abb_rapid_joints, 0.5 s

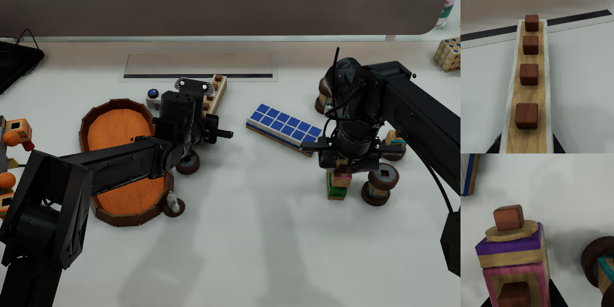R joints 15 127 112 -68 2 19, 448 -194 62, 12 -2 -99, -10 -100 0, 31. L joints -21 142 101 13 -5 -2, 620 71 20, 84 -24 -49, -27 -96 1, 31. Camera -1 3 698, 61 1 -79, 0 -100 -2
T_ROB_R: MoveAbsJ [15.2,126.7,112.3,-68.2,2.3,18.8], vmax, fine, tool0;
T_ROB_R: g_MoveTo 31.2;
T_ROB_L: MoveAbsJ [-21.4,141.8,101.4,12.8,-5.5,-2.3], vmax, fine, tool0;
T_ROB_L: g_MoveTo 31.4;

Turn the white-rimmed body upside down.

T_ROB_R: MoveAbsJ [14.9,126.0,111.2,-67.7,1.2,18.6], vmax, fine, tool0;
T_ROB_R: g_MoveTo 18.6;
T_ROB_L: MoveAbsJ [-21.4,141.8,101.3,12.5,-5.7,-2.3], vmax, fine, tool0;
T_ROB_L: g_MoveTo 18.7;
